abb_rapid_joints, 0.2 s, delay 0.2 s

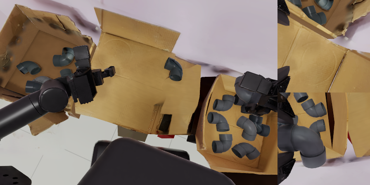R joints -120 -83 132 -138 -32 69 32, 360 -383 183, 22 -8 -97, 92 -32 24, 58. L joints -22 59 -49 -120 100 14 63, 440 237 93, 57 6 -82, 22 -97 8, 82. Camera 161 28 864, 24 3 -97, 11 -99 0
T_ROB_R: MoveAbsJ [-120.0,-82.9,131.7,-138.0,-31.6,69.5,32.3], vmax, fine, tool0;
T_ROB_R: g_MoveTo 57.8;
T_ROB_L: MoveAbsJ [-22.3,59.4,-49.3,-119.7,100.1,13.8,63.0], vmax, fine, tool0;
T_ROB_L: g_MoveTo 82.4;

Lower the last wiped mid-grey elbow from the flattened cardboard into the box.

T_ROB_R: MoveAbsJ [-122.4,-91.5,136.6,-132.3,-12.2,59.7,49.8], vmax, fine, tool0;
T_ROB_R: g_MoveTo 17.0;
T_ROB_L: MoveAbsJ [-24.0,51.4,-49.7,-119.0,97.8,19.9,64.7], vmax, fine, tool0;
